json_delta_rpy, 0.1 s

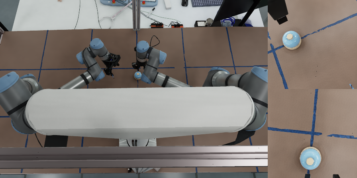R 519 -33 126, 0 1 -100, 9 -100 -1, 41. L 513 163 123, -15 -30 -94, -90 44 0, 88. Camera -224 10 1537, 38 1 -92, -1 -100 -2

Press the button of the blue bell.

{"right": {"position": {"x": -1.1, "y": -6.3, "z": 4.2}, "grip": 0.92}}
